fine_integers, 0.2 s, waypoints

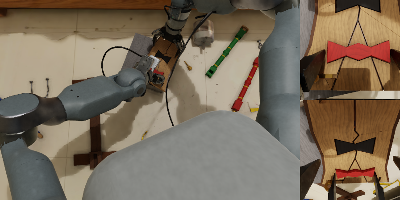R 470 -221 156, -22 32 -92, -82 -58 0, 101. L 422 -150 125, 29 -41 -86, -82 -58 0, 89. Camera 93 13 1203, 20 -9 -98, -41 -91 0
46994,-22078,15581,-25842,13390,5249,10091,42224,-15021,12481,25017,-12977,6791,8933

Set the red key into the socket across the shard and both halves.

47003,-22069,15588,-25830,13382,5247,10086,41965,-14817,13179,25007,-12987,6814,9841
